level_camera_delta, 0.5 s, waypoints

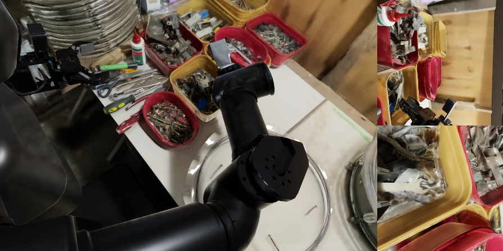R 89 695 468, -19 85 49, 93 -1 37, 37. L -232 539 464, 84 24 49, 50 -1 -86, 107. Camera 761, 0 90 43, 100 0 0

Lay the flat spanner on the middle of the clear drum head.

R498526503500500500501 L500500500500500500499
